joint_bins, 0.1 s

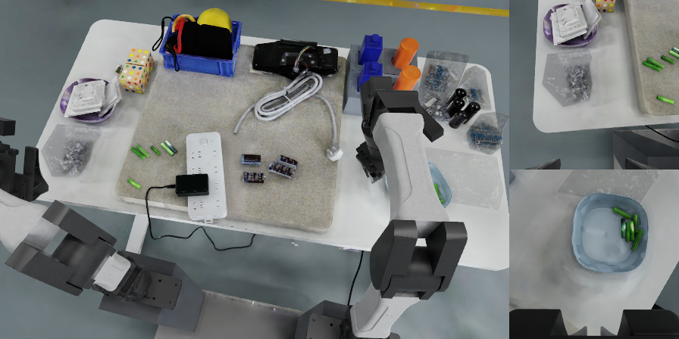R joints 11 105 98 -81 23 61, 326 -215 113, 11 -38 -92, -77 -61 16, 15. L joints 75 80 83 -85 33 72, 115 467 173, 56 -1 -83, 1 -100 1, 73. Camera -59 -45 873, 41 10 -91, 23 -97 0

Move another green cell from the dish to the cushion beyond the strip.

120 134 133 125 129 134 52 128 128 128 128 128 128 253
